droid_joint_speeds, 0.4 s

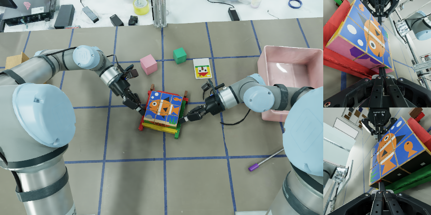R joints 82 -58 113 -99 -34 -83, 457 -78 47, -28 88 -38, 59 -16 -79, 0. L joints -89 -138 -78 -114 52 102, 500 83 45, -68 -62 -39, -60 16 79, 1. Camera 177 -20 801, 41 3 -91, -2 -100 -4

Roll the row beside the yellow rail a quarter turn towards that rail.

[0.01, -0.06, 0.00, 0.05, 0.00, 0.01, 1.00, 0.00, 0.05, -0.01, -0.04, 0.00, 0.00, 1.00]
